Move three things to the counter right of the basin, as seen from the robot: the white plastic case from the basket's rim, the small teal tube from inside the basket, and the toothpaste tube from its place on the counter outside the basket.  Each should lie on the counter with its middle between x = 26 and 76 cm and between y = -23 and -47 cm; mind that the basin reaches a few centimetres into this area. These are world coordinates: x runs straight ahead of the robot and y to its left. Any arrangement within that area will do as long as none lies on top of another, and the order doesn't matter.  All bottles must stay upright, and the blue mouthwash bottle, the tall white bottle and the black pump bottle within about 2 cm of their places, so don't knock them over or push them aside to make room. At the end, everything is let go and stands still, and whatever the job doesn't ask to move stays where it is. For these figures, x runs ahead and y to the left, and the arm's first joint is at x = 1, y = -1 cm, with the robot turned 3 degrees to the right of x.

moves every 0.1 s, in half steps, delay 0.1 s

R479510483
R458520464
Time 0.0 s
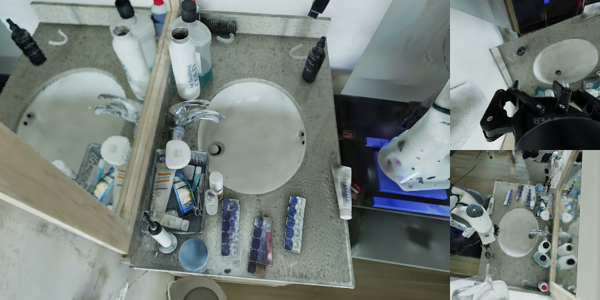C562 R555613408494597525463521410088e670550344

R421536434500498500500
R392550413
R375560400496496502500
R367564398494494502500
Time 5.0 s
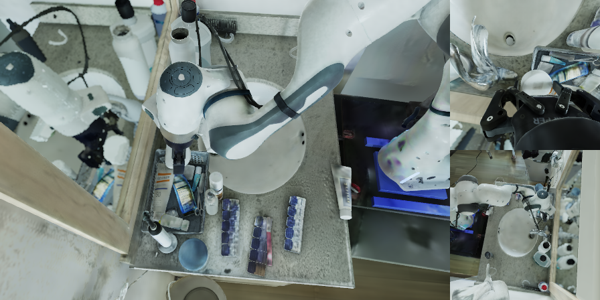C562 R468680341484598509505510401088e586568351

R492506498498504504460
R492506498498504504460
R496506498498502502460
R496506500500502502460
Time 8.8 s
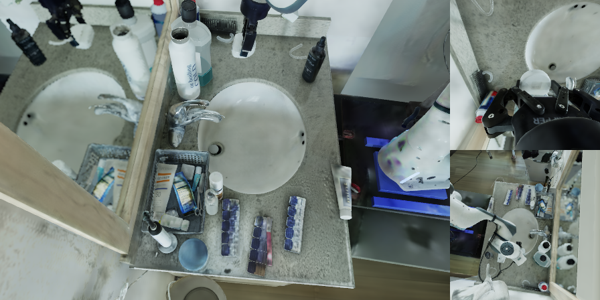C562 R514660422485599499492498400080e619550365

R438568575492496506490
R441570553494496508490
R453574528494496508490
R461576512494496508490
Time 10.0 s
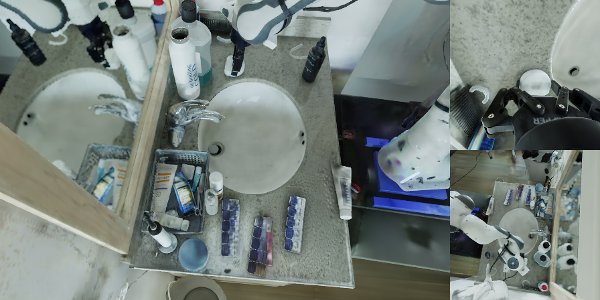C562 R509695435485599497491496400080e597565378

R478504499494496508490
R478504499494496508490
R478504497496498506490
R478504497496498506490
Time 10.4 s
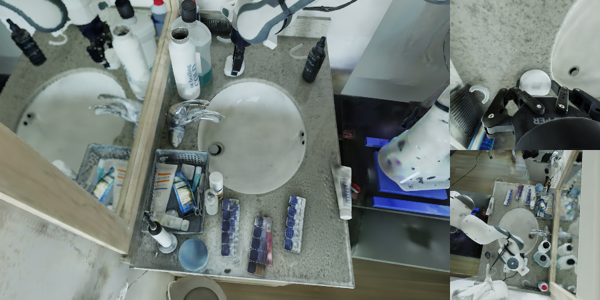C562 R509695435485599497492495400080e597565378

R478504497496498506490
R478504497496498506490
R478504497496498506490
R478504497496498506490
R478504497496498506490
R478504497496498506490
R478504497496498506490
R478504497496498506514
R478502497496498506508
R478502497496498506508
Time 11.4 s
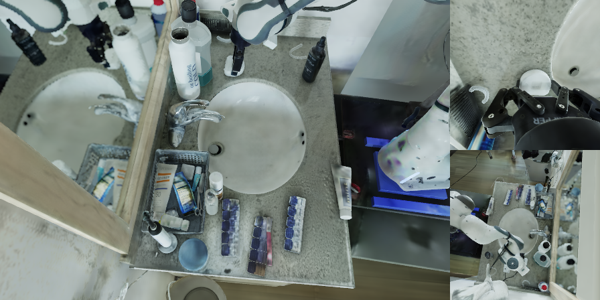C562 R509695435485599497492495400083e597566379

R478498499496498506500
R478462501496496506500
R484430503498498506500
R494388502
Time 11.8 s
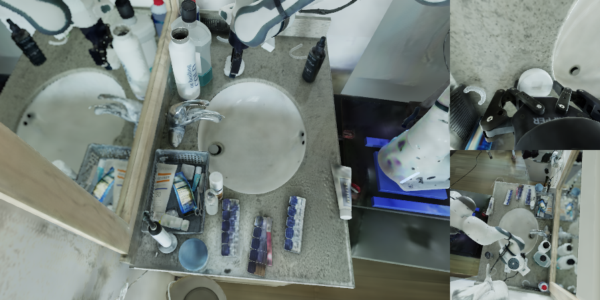C562 R506697435483598496492495400088e596567379

R504358492
R517342475496504498500
R528342461496508496500
R543356430498520492500
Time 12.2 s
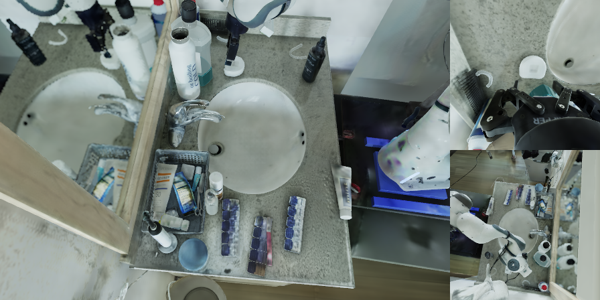C562 R503681435480598495492493401088e601562376

R553370400501528488500
R552390368503538484500
R551402350503546482500
R537422350503552482487
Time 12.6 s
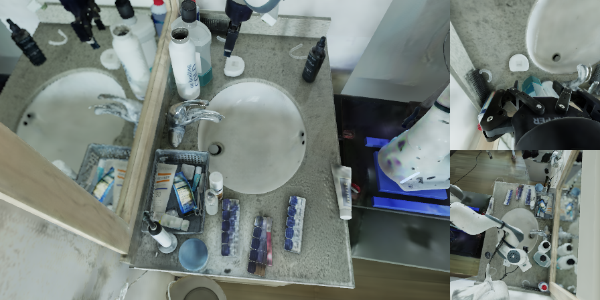C562 R503663423483598496479493403088e610555369

R525438355503554482487
R510454362505556482480
R498466366505558482489
R488470367505560480479
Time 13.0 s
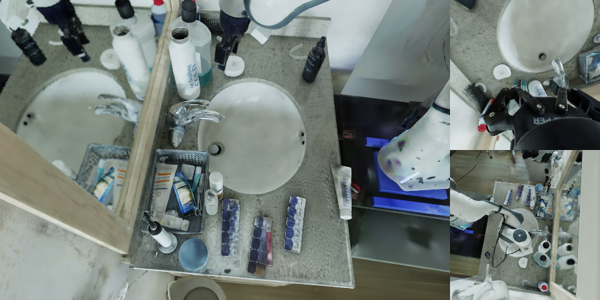C562 R502655400489599500454495412069e615551361

R478466369507562480489
R468468368507566480480
R458476368509568480489
R452496368509570478484
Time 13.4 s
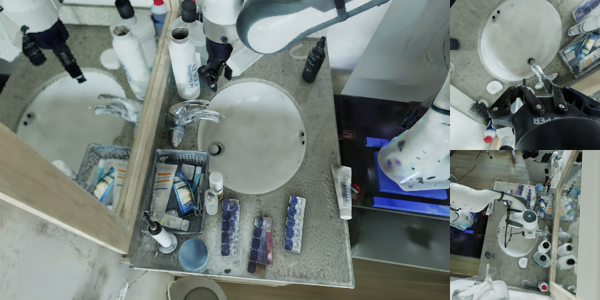C562 R497651376497600501429499430048e612551356

R448514367509572476493
R446538369509574476491
R446554371509574476500
R448572377511572476500
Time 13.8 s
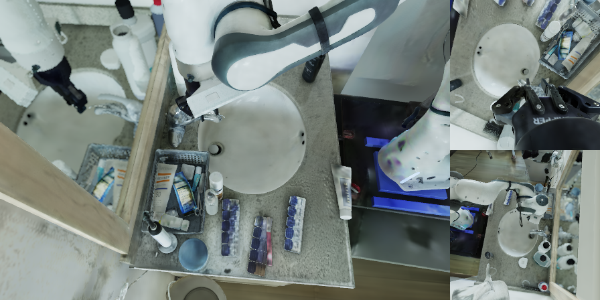C562 R489655353507600501409507458034e601557352

R449582382509572478500
R453578394507564480500
R459570402507558482500
R465562424505548484500
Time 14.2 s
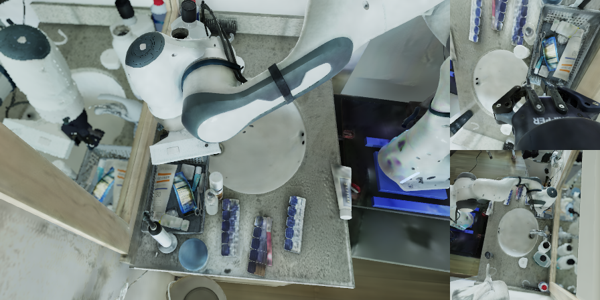C562 R482669334516599499402516490033e586568347

R473556441505540486500
R482550465504528490500
R491546482504520492500
R496524492504512494500
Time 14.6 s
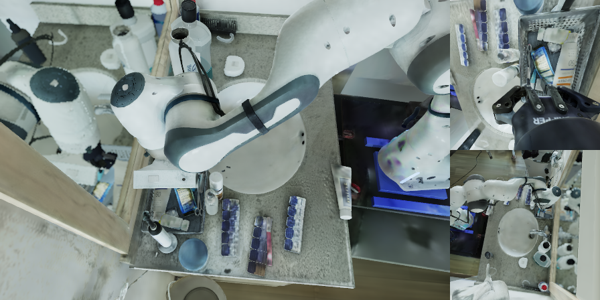C562 R478680325520598497402521506033e578577343

R498502498504508496500
R498486498504506498500
R500480498504506500500
R504478498504506500500
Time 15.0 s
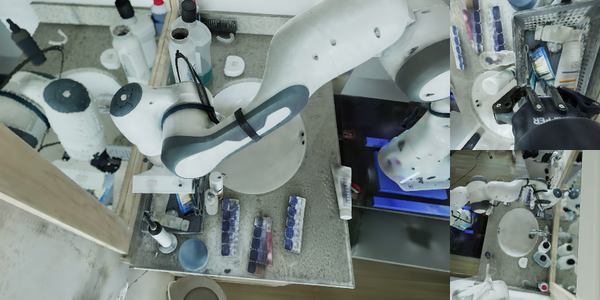C562 R477685324522597496403522509033e575581343

R506480498504506498500
R506482500504504498500
R510484500
R510488502
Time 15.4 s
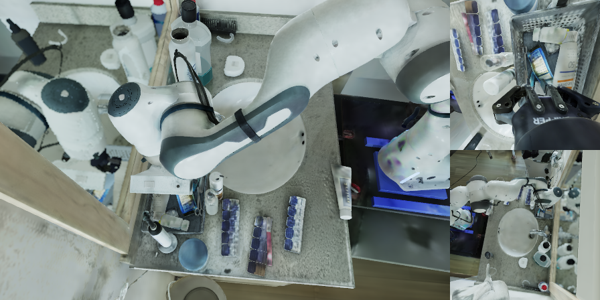C562 R477684323522598497403522511033e575581342

R508492502
R506496504
R506500502
R504502502
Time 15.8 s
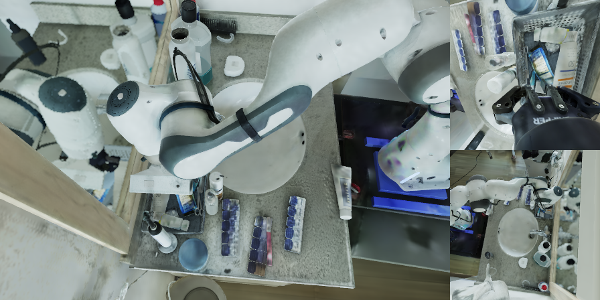C562 R477683324522597498403523512033e576580342

R504502500
R504502500
R504502500
R504502500
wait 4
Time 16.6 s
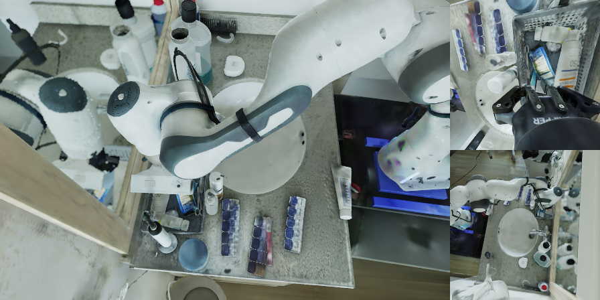C562 R478683324523597498403523512033e576580342

hold
hold
hold
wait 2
R498510500500500500483
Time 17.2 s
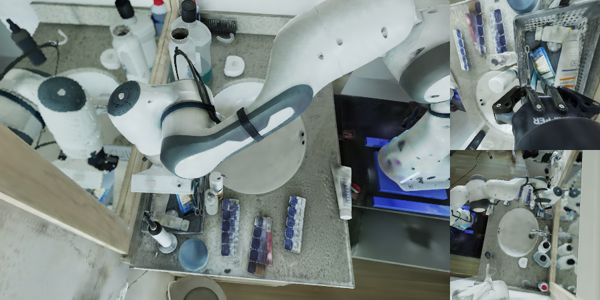C562 R478683324523597498403523512033e576580342

R498518502498500500483
R496524502498500500487
R496530502
R496530502
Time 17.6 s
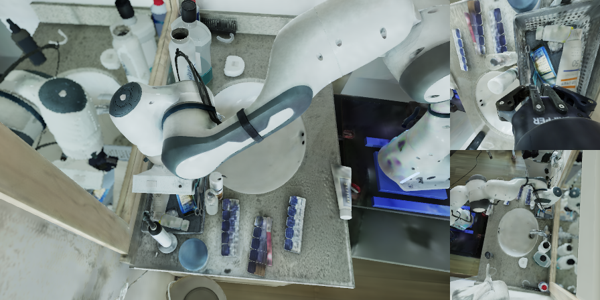C562 R479684324523597498404523512016e576580342

R494532500
R494532500
R494532498
R494532498
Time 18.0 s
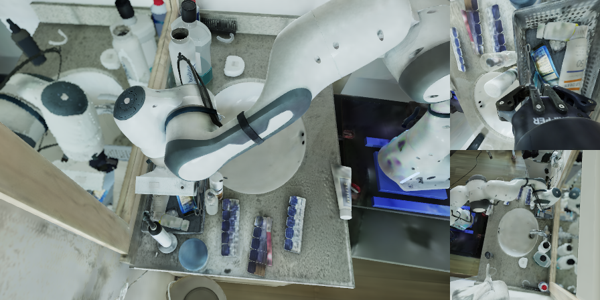C562 R480687324523597498404523512016e576580342

R494530498
R494530498
R494528498
R492528498
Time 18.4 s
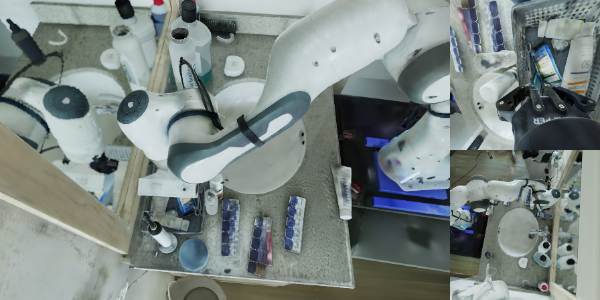C562 R480690324523597497404523512016e576580342

R492528498
R492528498
R492528498
R492528498
R492530498
R492530498
R492530498
R492530498500498500484
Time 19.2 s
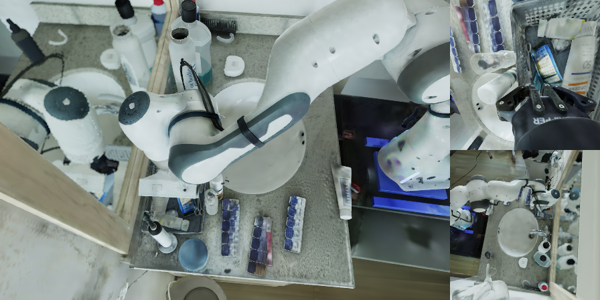C562 R480690324523597497404523512016e576581342

R492530498500498500484
R494532498500498500488
R496532498
R496526500
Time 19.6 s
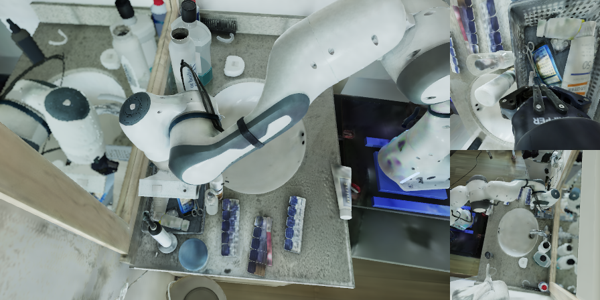C562 R480692324522597497403522512000e575581342

R498516500
R498516500
R498516500
R498516500
R498516500
R498516500
R498516500
R498516500
R498516500
R498516500
R498516500
R498516500
R496500500
R494484500
R492468500500500498520
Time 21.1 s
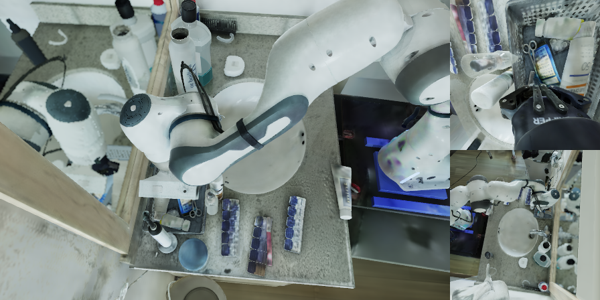C562 R480692324522597497403522512000e575581342

R490452502500500498520
R490442502500500498533
R490434502500500498523
R494444502500500498514
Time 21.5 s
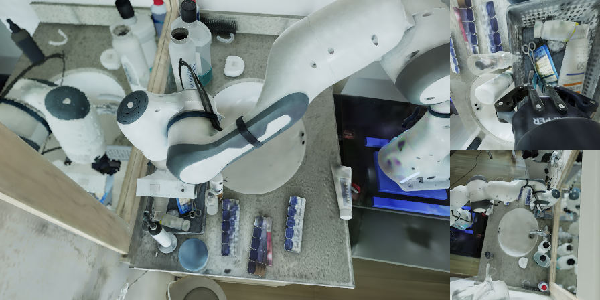C562 R479689324522598497403522512027e575581342

R496456502
R498468502
R500476502
R500476502
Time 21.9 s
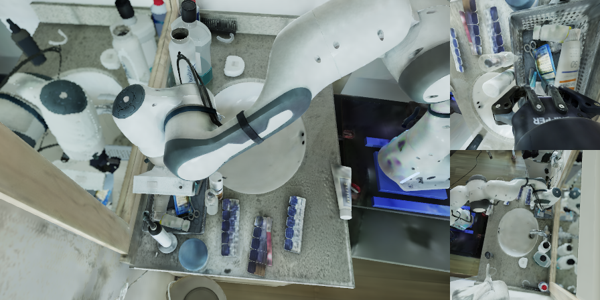C562 R478686324521598497403522512037e576580342

R498478502
R498484502
R498492502
hold
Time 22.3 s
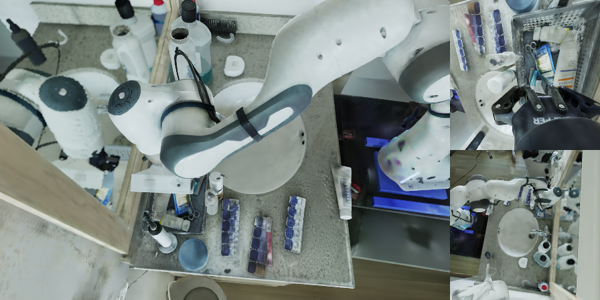C562 R478683324523597497403523512037e576580342

hold
hold
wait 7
R504514500500500500480
R506524498500502498480
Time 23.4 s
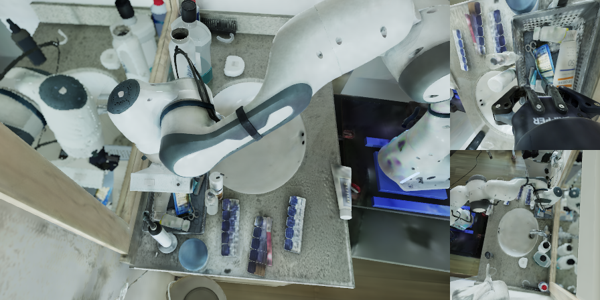C562 R478683324523597497403523512037e576580342

R506532500500502498484
R502538500500502500494
R500538500
R496536500
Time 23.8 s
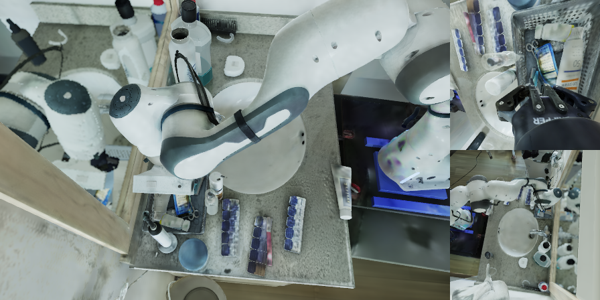C562 R479686324525597497404525513017e575581342

R496532498
R496528498
R496524498
R494522500
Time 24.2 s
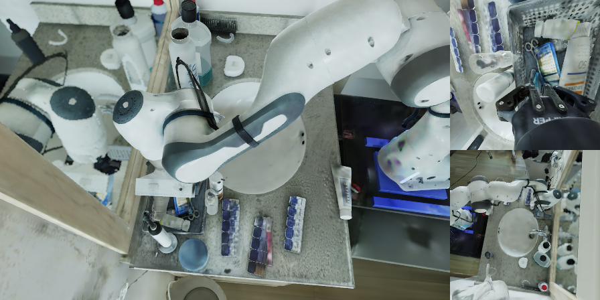C562 R479690324525597497404525513017e574583342

R494520500
R494518500
R494514498
R496512498
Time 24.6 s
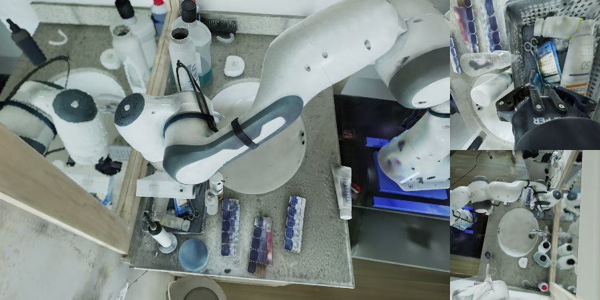C562 R479692324525597497404525513017e574583342

R498510498
R500510498
R500508498500502504508
R502508498500502504508
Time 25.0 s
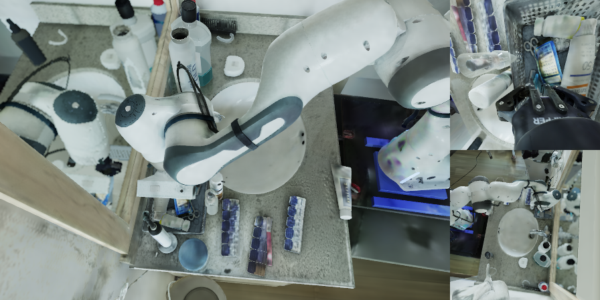C562 R480693324525597497404525513018e574584342

R504506498500502504509
R504506498
R504504500
hold
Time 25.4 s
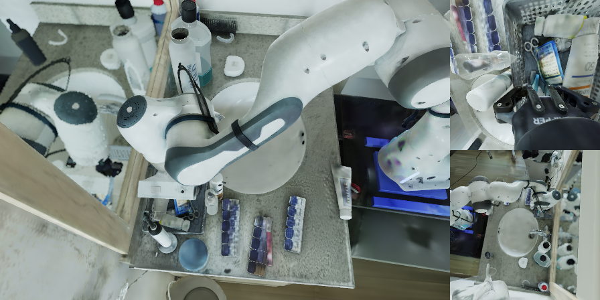C562 R480694324525597497404525513029e574584342

R502490500
R502482500
R500476500502500504494
R498472500502500504494
R496474500502500502490
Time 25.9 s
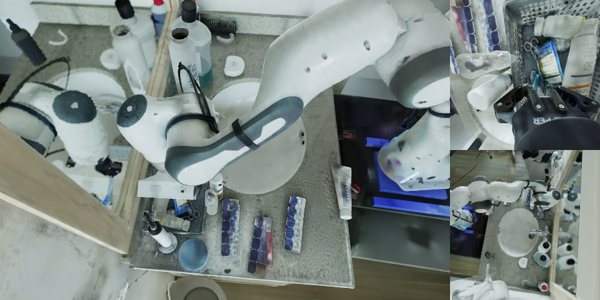C562 R480693324524597496404524513025e574583342

R496478500502500502494
R498484500
R500488500
R500490500
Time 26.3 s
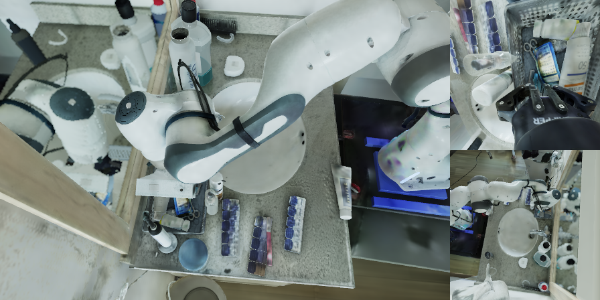C562 R479691324523597496404524513016e574582342

R500490500
R502490500
R502492500
R502496500
hold
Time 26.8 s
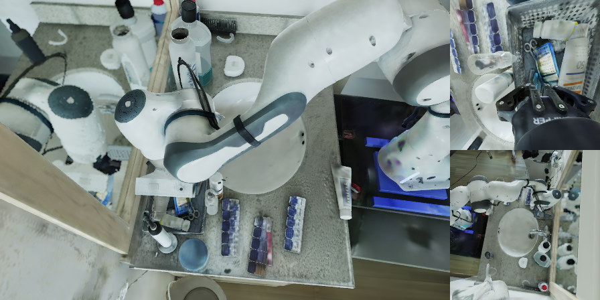C562 R479690324523597496404523513016e575582342

hold
hold
hold
R502502504
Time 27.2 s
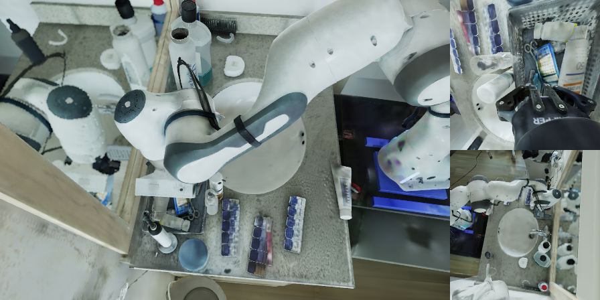C562 R479689323523597496404523513016e575582342

R502502504
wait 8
R500506500
R500514502
R500518502
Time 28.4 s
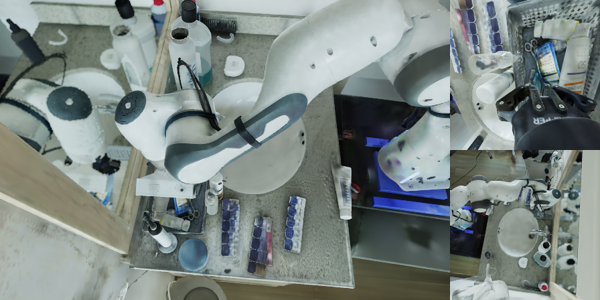C562 R479690324524597497404524513016e575582342

R498522500
R494522500
R492522500
R490522500
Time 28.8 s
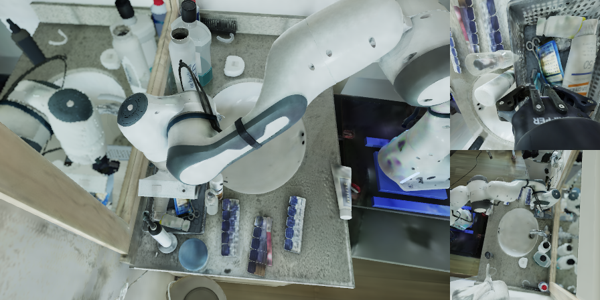C562 R481692324524597498404524513016e575582342

R490522500
R490522500
R490520500
R490520498
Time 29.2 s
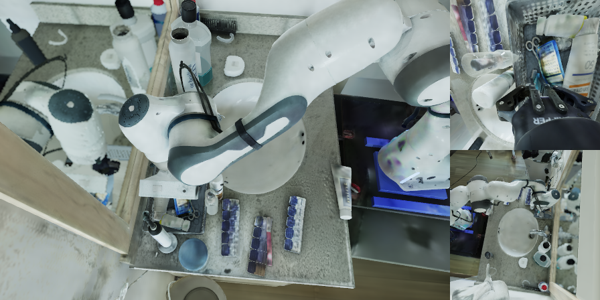C562 R481692324524597498404524513016e575582342

R490518498
R490518498
R492516500
R492510500
